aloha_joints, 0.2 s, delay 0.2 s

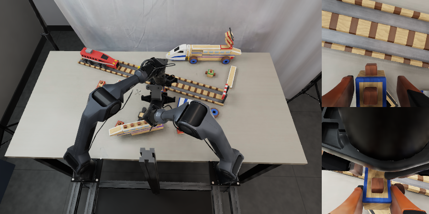R joints 53 123 -66 91 -55 -47, 376 -16 84, 90 -13 -42, -10 -99 9, 31. L joints -43 130 -110 7 57 -36, 420 -26 89, 33 -12 -94, -14 -99 7, 50. Camera -192 -49 903, 50 3 -86, 3 -100 -2
[-0.743, 2.261, -1.922, 0.120, 0.997, -0.626, 0.51, 0.925, 2.154, -1.145, 1.581, -0.966, -0.824, 0.31]

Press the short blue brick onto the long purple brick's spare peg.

[-0.732, 2.269, -1.918, 0.116, 0.971, -0.626, 0.17, 0.925, 2.154, -1.146, 1.586, -0.966, -0.827, 0.17]
